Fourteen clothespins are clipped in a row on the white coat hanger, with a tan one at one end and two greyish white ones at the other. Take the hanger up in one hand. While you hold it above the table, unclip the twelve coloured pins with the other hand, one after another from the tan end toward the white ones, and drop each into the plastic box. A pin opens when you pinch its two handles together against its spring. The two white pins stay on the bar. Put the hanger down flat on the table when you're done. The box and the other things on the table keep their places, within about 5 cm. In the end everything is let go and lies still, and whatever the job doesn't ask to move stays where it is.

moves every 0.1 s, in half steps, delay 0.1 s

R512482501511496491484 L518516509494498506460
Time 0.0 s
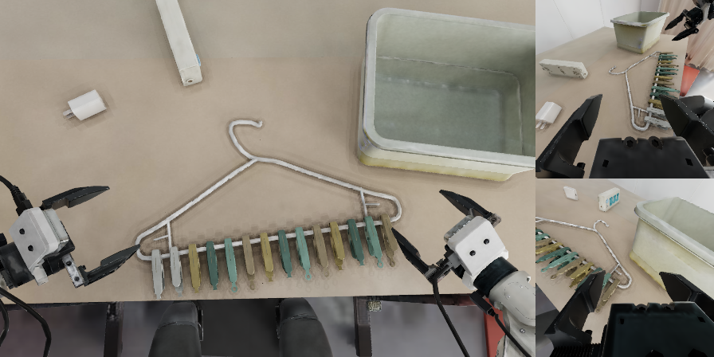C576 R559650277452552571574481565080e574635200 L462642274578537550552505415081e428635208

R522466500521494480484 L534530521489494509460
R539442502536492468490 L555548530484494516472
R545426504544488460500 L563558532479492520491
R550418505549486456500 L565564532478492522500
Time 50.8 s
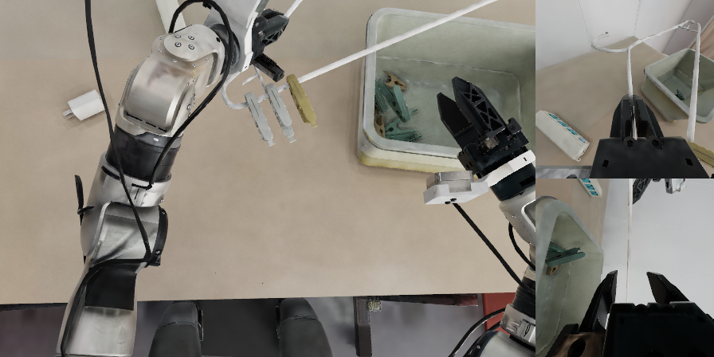C576 R558618308452504588486401498043e574629229 L512621333560547565576492435006e470608265

R504494498
R466502482502500501521
R427508465502500501521
R391510451503500502512
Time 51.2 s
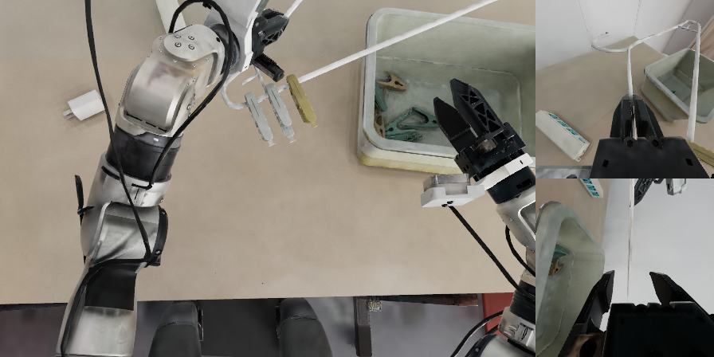C576 R555620306452505588486401499057e573631227 L512621333560547565576492435006e470608265

R381502447506502502500
R380506446506502499500
R378512445
R392516452
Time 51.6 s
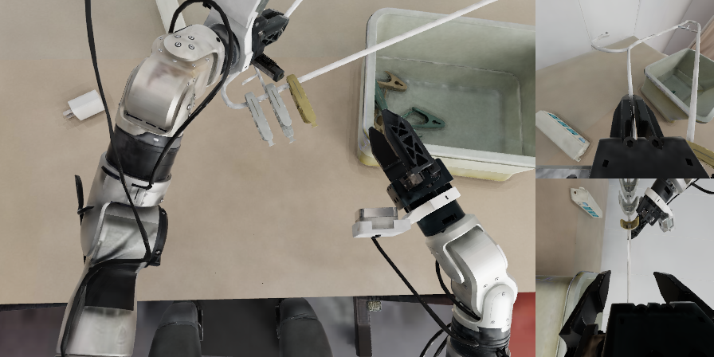C576 R533621296452502588489401496063e565644220 L512621333560547565576492435006e470608265

R408516458
R446512476
R473508487
R491508496
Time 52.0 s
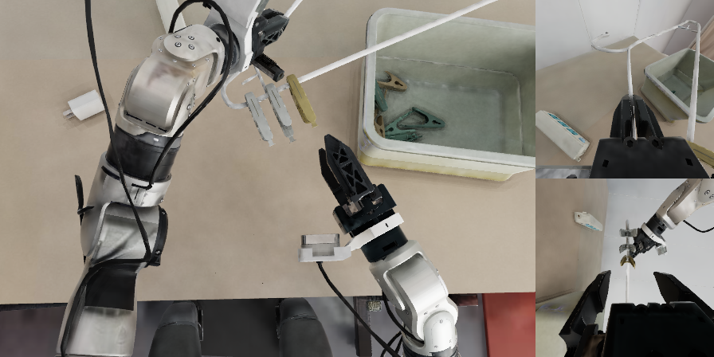C576 R522622291453501588488401495063e559649218 L512621333560547565576492435006e470608265

R493508496
R495508497
R495506497
R497504498
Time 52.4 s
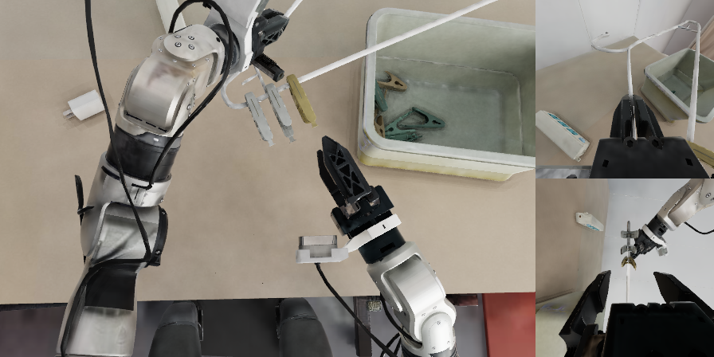C576 R522623291453502588487401495063e559649217 L512621333560547565576492435006e470608265

R498502499
hold
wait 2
R494502516
R492504530
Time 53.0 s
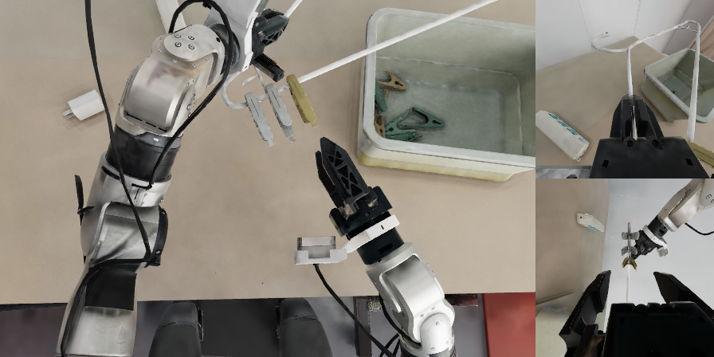C576 R521623291452502588487401496063e558649218 L512621333560547565576492435006e470608265

R484504549
R480502559
R481500550498500499485
R488504540498502499485
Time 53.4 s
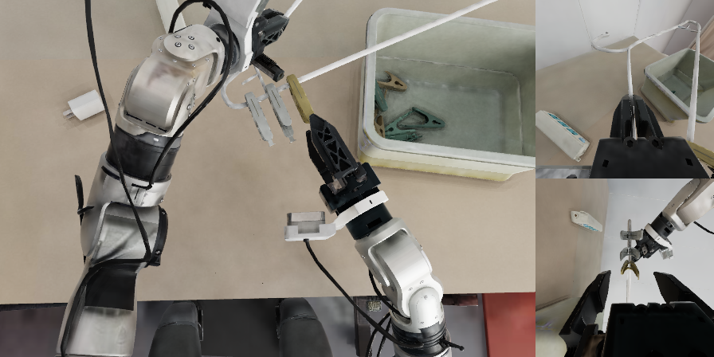C576 R518623300452502588487401496058e557648225 L512621333560547565576492435006e470608265

R496504521498502499460
R498500511500500500460
R499496504502500501471
R501496503502500501488
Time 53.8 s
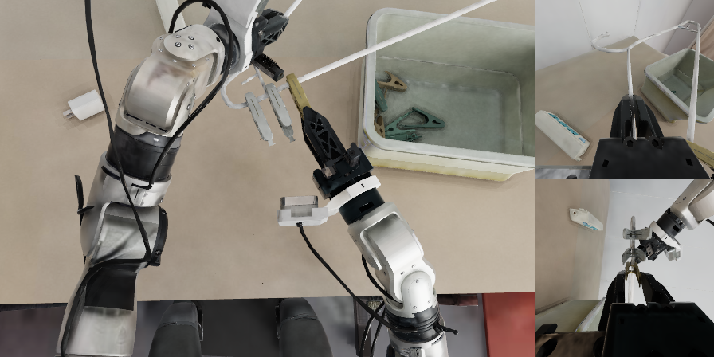C576 R517624302453503588487401497018e556648228 L512621333560547565576493435006e470608265

R501494503503500499493
R499494502503500499495
R499496502501500498495
hold
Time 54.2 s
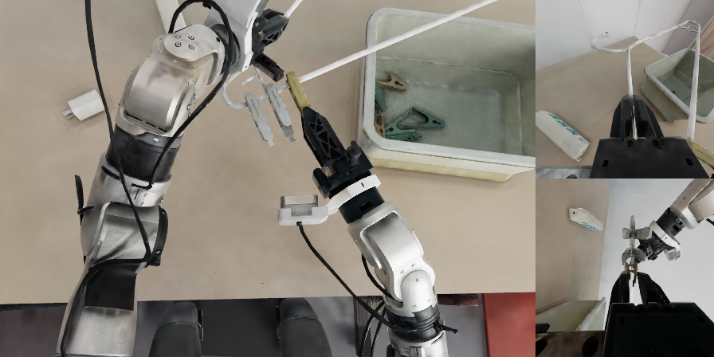C576 R517624302453503588487401496013e556648227 L512621333560547565576493435006e470608265

R507498483500500500504
R516502465
R548494453
R576486452
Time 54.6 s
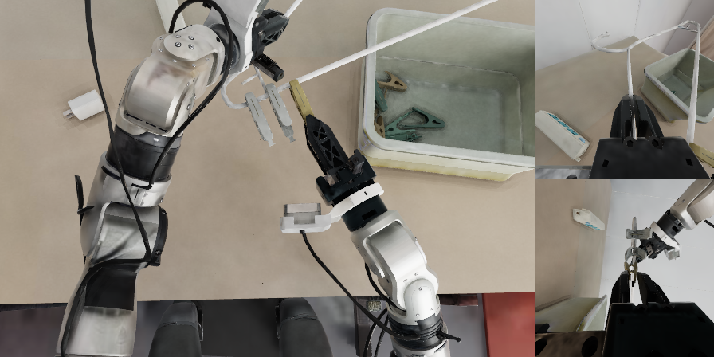C576 R519625299453504588486401497013e558647225 L512621333560547565576493435006e470608265

R604474488
R617464523504498505500
R630466551
R635468554500500507500
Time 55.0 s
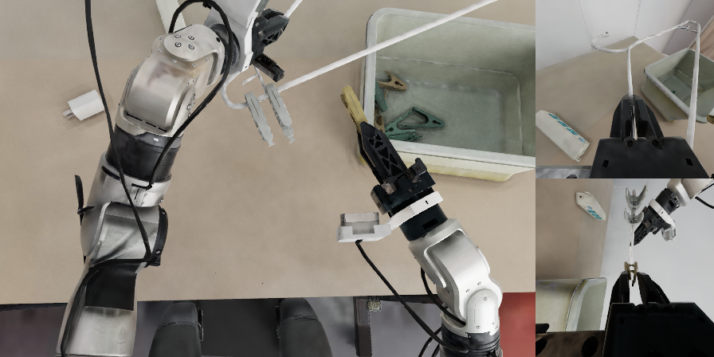C576 R539621300453504588484401496013e569639222 L512621333560547565576493435006e470608265

R626472549500500507500
R618476543500502507500
R574488523500502507532
R535500509498500503532
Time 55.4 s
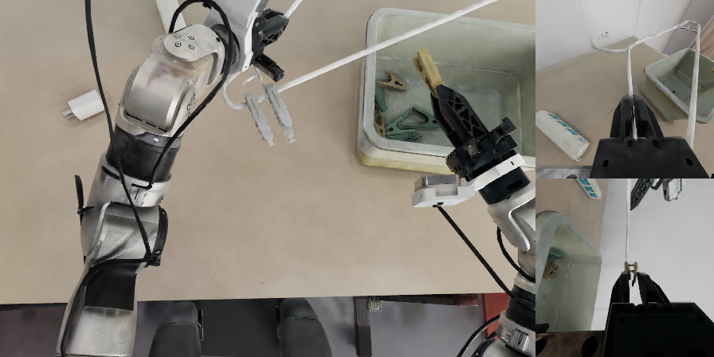C576 R556617308453503588486401496018e575630227 L512621333560547565576493435006e470608265

R508502498499500502520
R506496499
R506492499
R506492499
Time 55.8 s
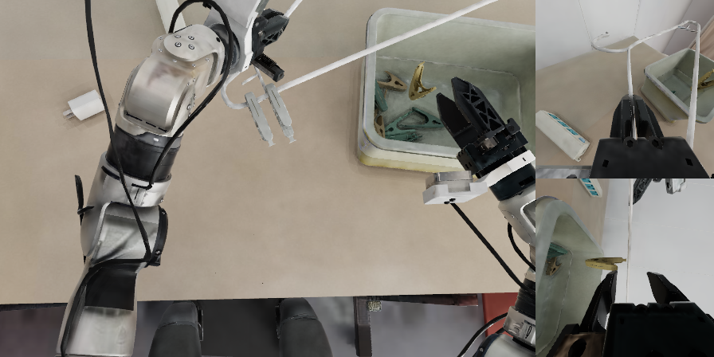C576 R558618308452504588486401497044e575628229 L512621333560547565576493435006e470608265

R506492499
R506492499
R504496498
hold
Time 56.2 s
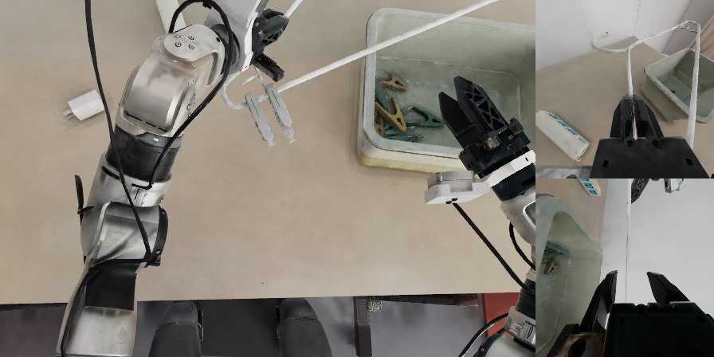C576 R559617308453503588487401497044e575628229 L512621333560547565576493435006e470608265

hold
hold
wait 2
R526500469489502509500 L487508479499502497495
R552500436477506520500 L473514458499506494495
